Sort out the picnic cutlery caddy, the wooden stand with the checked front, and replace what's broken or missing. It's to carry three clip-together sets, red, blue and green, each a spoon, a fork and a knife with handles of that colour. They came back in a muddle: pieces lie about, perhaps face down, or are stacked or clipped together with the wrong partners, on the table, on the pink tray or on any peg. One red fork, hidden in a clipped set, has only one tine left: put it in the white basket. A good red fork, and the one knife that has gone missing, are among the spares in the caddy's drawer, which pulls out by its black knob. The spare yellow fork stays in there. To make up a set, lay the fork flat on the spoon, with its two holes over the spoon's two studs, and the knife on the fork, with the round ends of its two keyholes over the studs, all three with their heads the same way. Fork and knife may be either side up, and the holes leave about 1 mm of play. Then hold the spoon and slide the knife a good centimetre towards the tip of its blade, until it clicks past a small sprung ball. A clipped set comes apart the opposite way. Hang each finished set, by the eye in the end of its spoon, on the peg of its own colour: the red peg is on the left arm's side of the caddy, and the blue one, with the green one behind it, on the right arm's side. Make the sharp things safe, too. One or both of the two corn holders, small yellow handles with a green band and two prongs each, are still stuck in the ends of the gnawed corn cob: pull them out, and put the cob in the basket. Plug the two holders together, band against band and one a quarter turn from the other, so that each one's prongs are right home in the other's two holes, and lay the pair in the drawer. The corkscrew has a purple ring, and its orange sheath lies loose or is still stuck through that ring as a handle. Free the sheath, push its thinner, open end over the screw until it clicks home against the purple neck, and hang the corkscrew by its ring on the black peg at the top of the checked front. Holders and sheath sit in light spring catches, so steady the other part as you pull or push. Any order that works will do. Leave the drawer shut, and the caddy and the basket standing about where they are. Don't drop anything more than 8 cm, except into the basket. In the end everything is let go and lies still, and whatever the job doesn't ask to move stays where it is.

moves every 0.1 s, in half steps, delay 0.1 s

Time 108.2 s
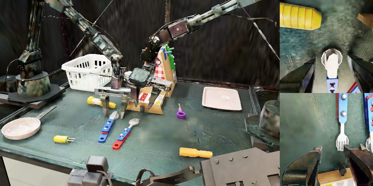C523 R501586424483598487407489535034 L475604443501598478599496485050

R441506496509488490500
R430506499511488490500
R417506495511486488500
R441502496508490492500
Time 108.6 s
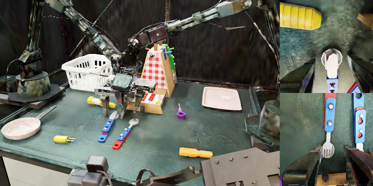C523 R490587422492599491404494526034 L475604443501598478599496485050

R443500498508490492500
R438500501508490492500
R438500499508490492500
R449498497508490494500
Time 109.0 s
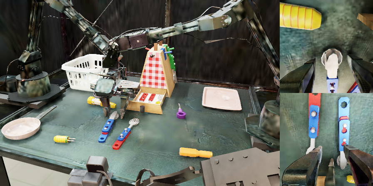C523 R479589421499600494402500519034 L475604443501598478599496485050

R457498499507492496500
R471494501504494499500
R484502504
R490506506
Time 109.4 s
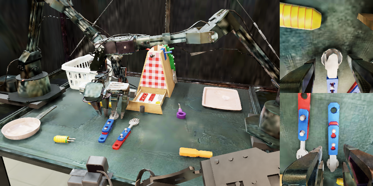C523 R474590420503600497401503515034 L475604443501598478599496485050

R493508504
R495510505
R495512505
R499516504
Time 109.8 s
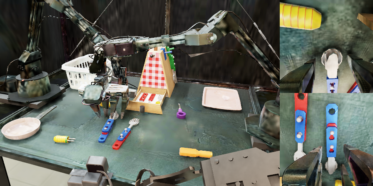C523 R473592420502600497401502515034 L475604443501598478599496485050

R499514504
R497508505
R499502506
R499498506
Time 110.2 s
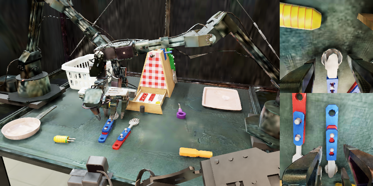C523 R473594420502600497401503515034 L475604443501598478599496485050

R499496506
R499496506
R499496506
R499496504
R500496502
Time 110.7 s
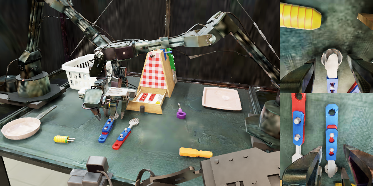C523 R473594420502600497401503514034 L475604443501598478599496485050

R500496502
R498496501
hold
R498496501
R498496501
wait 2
R499512504 L500500500500502500495
R499522504 L500500500500502500495
R499528506501502502500 L500500500500500500495
R504532507 L500502500500500500495
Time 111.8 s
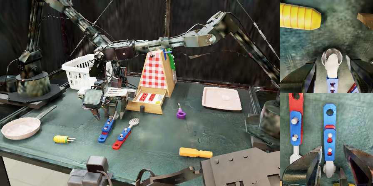C523 R472595421500600498401501514034 L475604443501598478599495485046

R505532505 L500500500500500500495
R507530506 L500500500500500500495
R507532506 L500500500500500500495
R507534506 L502500500500500500495
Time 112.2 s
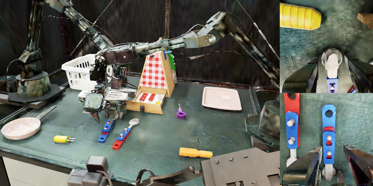C523 R472598421499600498401499514034 L475604443501598478599495485039

R507534504 L500500500500500500495
R507526504 L500500500500500500495
R507520504 L500500500500500500495
R507516504 L500500500500500500495
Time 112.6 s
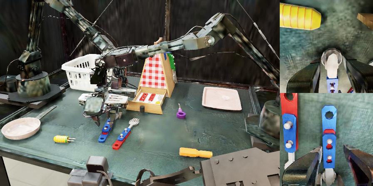C523 R472600421499600498401499514034 L475604443501598478599495485034

R507516504 L500500500500500500495
R507516504 L500500500500500500495
R505512503 L500500500500500500507
R502508500
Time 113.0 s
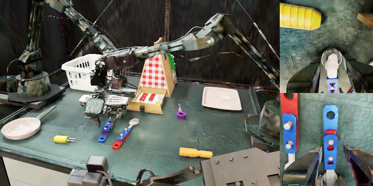C523 R472602421500600498401500514034 L475604443501598478599495485034

R502504500
hold
hold
hold
R500500498500500500465
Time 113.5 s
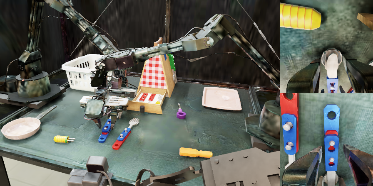C523 R473603421501600498401501515034 L475604443501598478599495485034

R500500498500500500465
R498498500500500500479
R498498500500500500479
R500500500500500500479
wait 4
R496484501493500502490
R493468502486500507490
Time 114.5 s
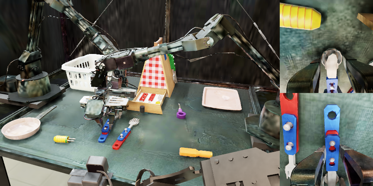C523 R473603421501600498401501515021 L475604443501598478599495485034

R491470496488500507490
R489472485494500507490
R487474476499498506490
R485474469500498508490
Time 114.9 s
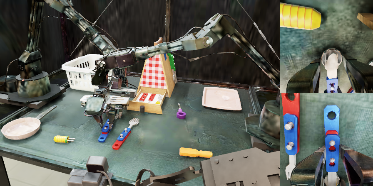C523 R473602421501600493401502516021 L475604443501598478599495485034

R483472463500498508490
R482474456500496508490
R485470469498496508490 L501500504
R488470481499494506490 L503500505
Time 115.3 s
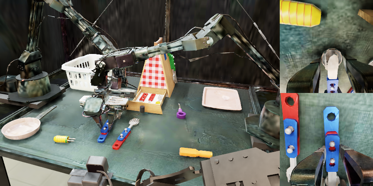C523 R472602419500600493401501517021 L475604442501597478599495484034

R490470489499496506490 L502502507
R493470502500498506490 L503502505
R494470509500498506490
R493470511500498506490
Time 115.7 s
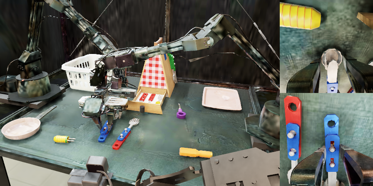C523 R472602418500600492401501516021 L475604443501598478599495484034

R498476508499498504490
R500482506500498502490
R499484504
R500484502
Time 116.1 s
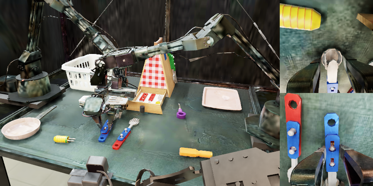C523 R472602419500600492401502516021 L475604443501598478599495485034

R500484502
R498482501
R495480503
R495480503
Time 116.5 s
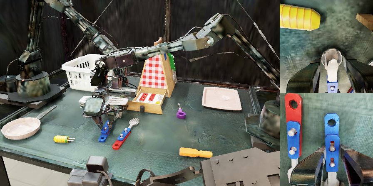C523 R473602419501600492401502516021 L476604443501598478599495485034

R495480503
R497484503
R497492503
hold
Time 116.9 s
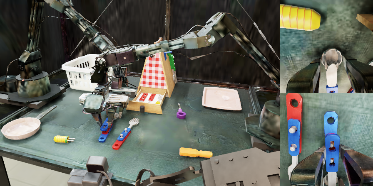C523 R472599419499600492401500515021 L476604443501598478599495484034

hold
R499502496
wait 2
R497484472 L498500501502500500514
R491468446 L498500501502500500509
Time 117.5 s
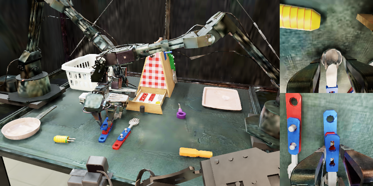C523 R472599419499600492401500516021 L476604443501598478599496484036

R488464439
R516470436
R545478445
R559484453
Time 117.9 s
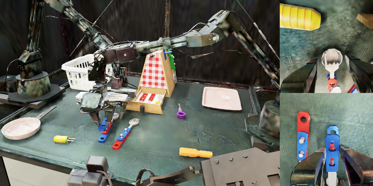C523 R473595410499600492401501515021 L475604443501598478599496484043

R570494458
R577502464
R581504467
R560506474
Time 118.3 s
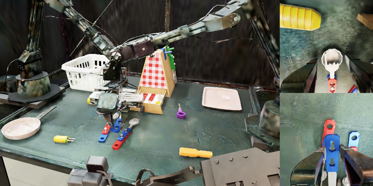C523 R485592404498600492401499515021 L475604443501598479599496484043

R563506472 L501472502
R571508473 L501446504
R580508469 L505424505502498499500
R560508474 L505436503
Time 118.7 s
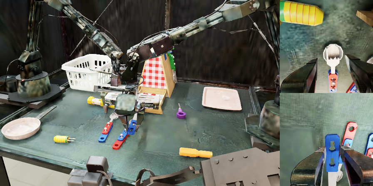C523 R498591400498600492401499515021 L475598443500598480599497485043

R563510472 L500456475507500496500
R573512471 L495470447514502495500
R584512468 L491470428518504494500
R562512474 L493476445514504495500
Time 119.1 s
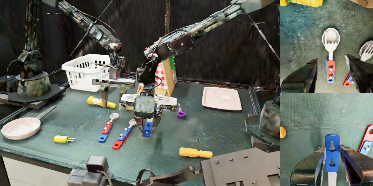C523 R507591396497600492401498515021 L474592438501599485599497486043

R564512475 L492482449514502495500
R574514475 L495486445516500496500
R582514471 L491486436517502496500
R564516477 L491490446515504498500
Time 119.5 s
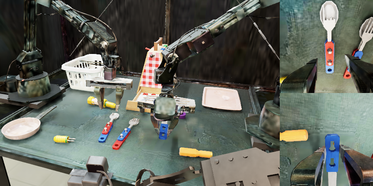C523 R518590392497600492401498515021 L473589427504600494599496486043

R556518481 L496506474509502498500
R551518484 L503516497
R550516484 L505518503
R543516486501500494490 L503520505
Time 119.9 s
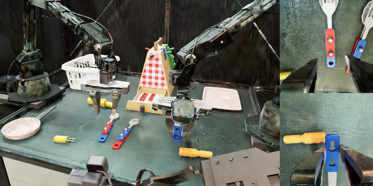C523 R527590389496600491401498515021 L472589421505600498599495484043

R538518489501500494490 L500520506
R531518491501500494490 L499518506
R529518493501500494490 L496516507
R527518492502500492490 L498514508
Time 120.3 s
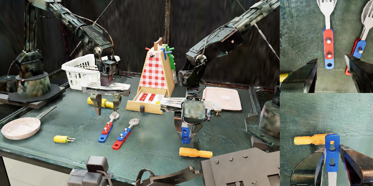C523 R532589387496600491401497515021 L472591421506600498599494484043

R527518492502500492490 L498516508
R527518492501500494490 L498514508
R524520496501500494490 L496514507
R517520498502500492490 L496510509
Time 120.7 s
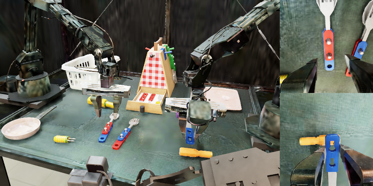C523 R534589386496600491401497514021 L473592421506600498599494484043

R513520499502502492490 L496508509
R511518499502502492490 L496508507
R511518499502502492490 L498506508
R511518499502500492490 L500506506
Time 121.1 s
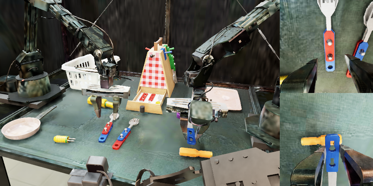C523 R535589386496600491401497515021 L472593421505600498599495484043

R508518500501500494490 L500504506
R506514500 L501504504
R504508501
R502504499
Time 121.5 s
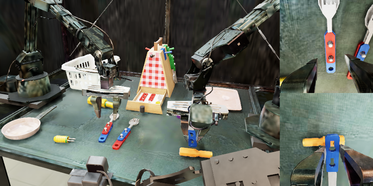C523 R536591386498600492401500515021 L472593422505600499599495484043

hold
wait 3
L500514500500500502493
L501524502500502502493
L501528504
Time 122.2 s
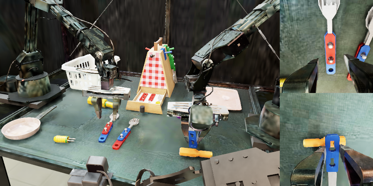C523 R536592386498600492401500515021 L472595422504600499599496484039

L500524502
L498520500
L498518500
L498518500
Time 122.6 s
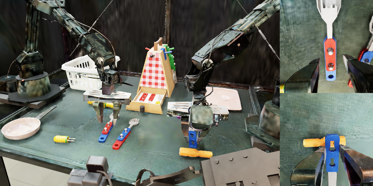C523 R536592386498600492401500515021 L473599423504600499599496484037

L500516500
L500516500
L498512500
L498506500
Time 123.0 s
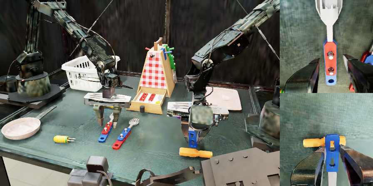C523 R536592386498600492401500515021 L473602423504600499599496484037

hold
hold
hold
hold
hold
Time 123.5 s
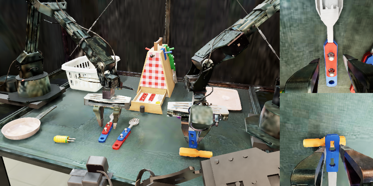C523 R536592386498600492401500515021 L473602423504600499599496484037

hold
hold
L500500500500500500463
L500500500500500500463
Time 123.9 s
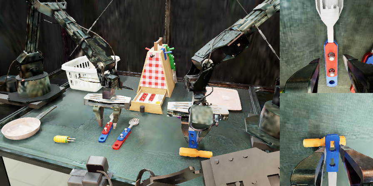C523 R536592386498600492401500515021 L472602423504600499599496484023

L500500500500500500478
L500500500500500500482
L500500500500500500482
L500500500500500500482
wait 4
L500496500
L500494500
L500490500
L500488500
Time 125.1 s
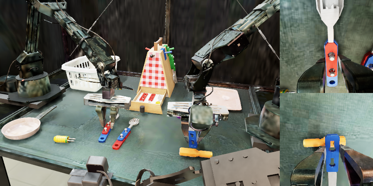C523 R536592386498600492401500515021 L472602423503600499599496484019

L502484499499500498490
L502480499
L502476499
L502470499497500495490
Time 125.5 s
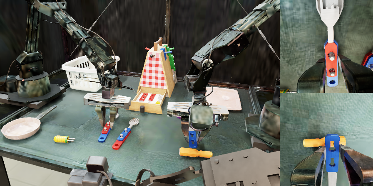C523 R536592386498600492401500515021 L472602423503600499599497484019

L505474497
L504480499
L502484499
L502484499
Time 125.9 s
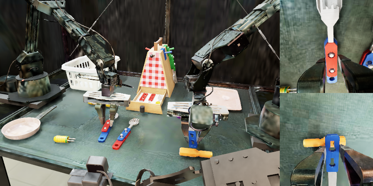C523 R536592386498600492401500515021 L472600423504600499599496484019

L504486499
L502486499
L502490499
L502494499
hold
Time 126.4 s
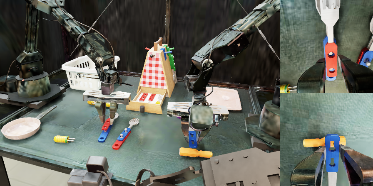C523 R536592386498600492401500515021 L472598423505600498599495484019

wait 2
L497462505
L495424511502502500490
L489422534504502499490
L487438552505504497490
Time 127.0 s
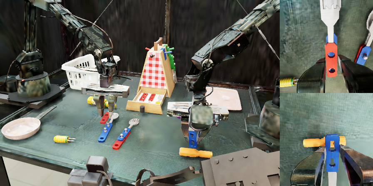C523 R536592386498600492401500515021 L471591424505600499598495483019

L485454568507504498490
L487476550506502500490
L485478552506502500490
L480474557508504500490
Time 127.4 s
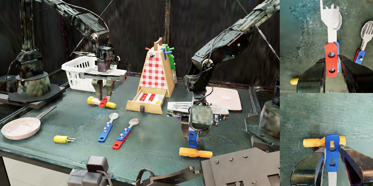C523 R536592386498600492401500515021 L469582434507600502598494482019

L479468569508506500490
L485480552506504500490
L485482552506502500490
L481478559508504500490
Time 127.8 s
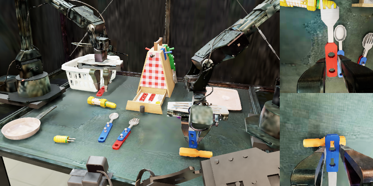C523 R536592386498600492401500515021 L466576444508600505598493479019

L478470571510504501490
L485482552508502502490
L484486554508502502490
L480486563510504502490
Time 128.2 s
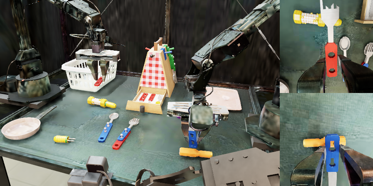C523 R536592386498600492401500515021 L463571454509599509597493478019

L477482575510504501490
L484490554508504502490
L484494556508504502490
L479496565510504502490
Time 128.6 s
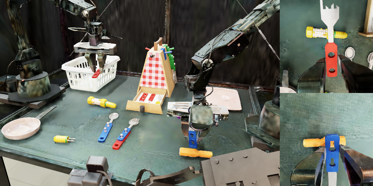C523 R536592386498600492401500515021 L459567464511599513597493475019

L477492577510504501490
L484498556508502502490
L484502556508504502490
L481504565510506502490
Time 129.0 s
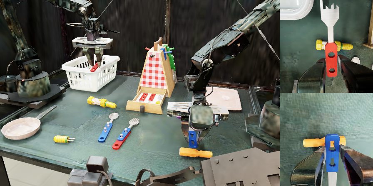C523 R536592386498600492401500515021 L456564475512598517596493473019

L478504579512504501490
L486506556508502502490
L484510556508502502490
L483510566510504502490
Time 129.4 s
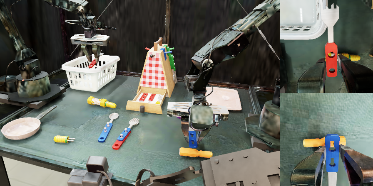C523 R536592386498600492401500515021 L452563486513597521596493471019

L480510580510504502490
L485510558507504504490
L486512556508504502490
L484514564508506502490
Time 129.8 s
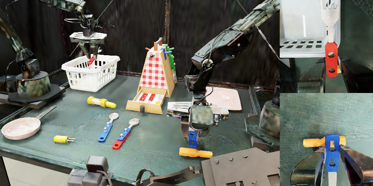C523 R536592386498600492401500515021 L448563498515596526595494469019

L481514574510504502490
L485514558508502502490
L492530533
L498542516
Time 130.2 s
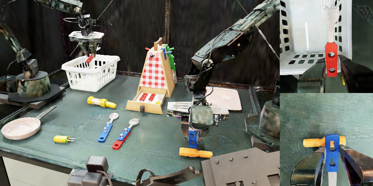C523 R536592386498600492401500515021 L445564508516594530594494467019

L501546511
L502544509
L500540508
L500536506
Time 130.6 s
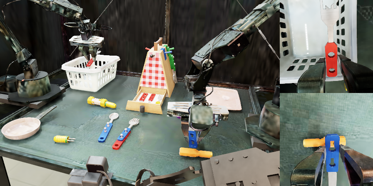C523 R536592386498600492401500515021 L444569510517594530594493466019

L500532506
L500530506
L500530506
L499530506
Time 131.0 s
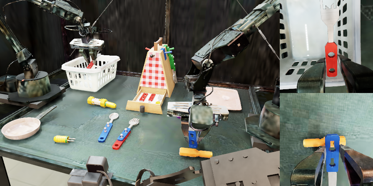C523 R536592386498600492401500515021 L444573511517594530594494466019

L499526504
L501518502
L501516502
L500516502
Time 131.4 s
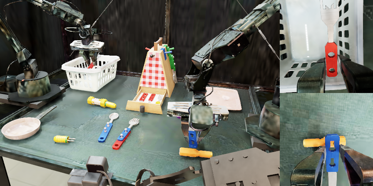C523 R536592386498600492401500515021 L444574511517594530594494466019

L500514502
L500514502
L500510502
L502506500
hold
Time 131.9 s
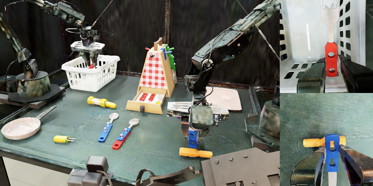C523 R536592386498600492401500515021 L444575511515594530594496466019

hold
hold
hold
hold
L500500500502500500520
